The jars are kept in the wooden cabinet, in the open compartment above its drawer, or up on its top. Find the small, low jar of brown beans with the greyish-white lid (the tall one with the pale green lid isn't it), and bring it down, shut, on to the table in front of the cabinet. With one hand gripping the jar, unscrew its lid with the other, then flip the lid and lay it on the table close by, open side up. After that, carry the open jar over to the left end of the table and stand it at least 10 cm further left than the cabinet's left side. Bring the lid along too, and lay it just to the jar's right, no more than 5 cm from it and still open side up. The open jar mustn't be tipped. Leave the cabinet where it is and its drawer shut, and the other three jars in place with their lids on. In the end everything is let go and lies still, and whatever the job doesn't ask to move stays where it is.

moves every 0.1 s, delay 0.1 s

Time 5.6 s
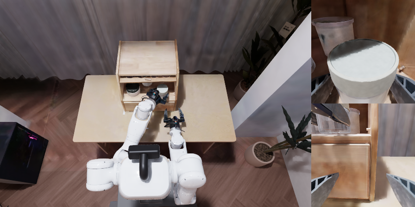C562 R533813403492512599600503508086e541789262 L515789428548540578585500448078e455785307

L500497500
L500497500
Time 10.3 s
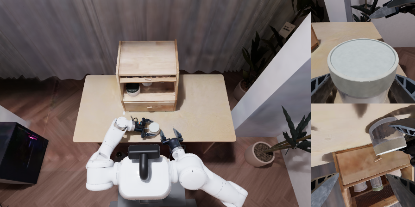C562 R520811361471532590405478478086e596759258 L501833371592539498498501400078e418784301

R479505492500495493500
R476505496502494491500
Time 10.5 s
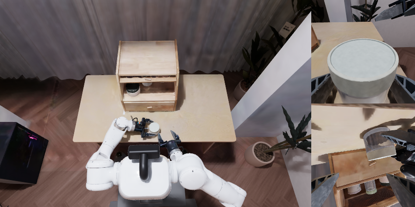C562 R516812359470533589405483474086e595761258 L501833371592539498498501400078e418784301

R477505496502495492500
R488504498500498496500
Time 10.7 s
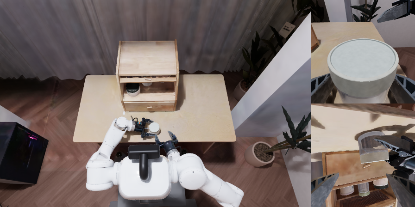C562 R512813358469533589405488471086e594763258 L501833371592539498498501400078e418784301

R491502502500498497500 Le497498503
R489503504501498496500 Le496497504
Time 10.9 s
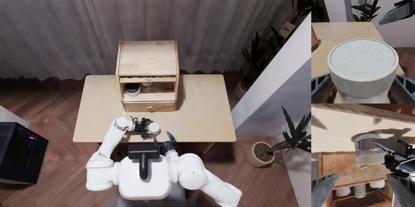C562 R510814358468534588405491469086e592765258 L501833371592539499498501400078e418784301

R489502504502498497500 L498501500
R491502502501498497500
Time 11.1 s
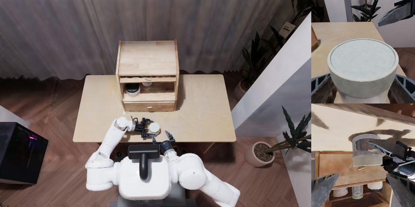C562 R507814359468534588406494467086e591767258 L501833371592539498498500400078e417784301

R492502502501498497500
R492502503
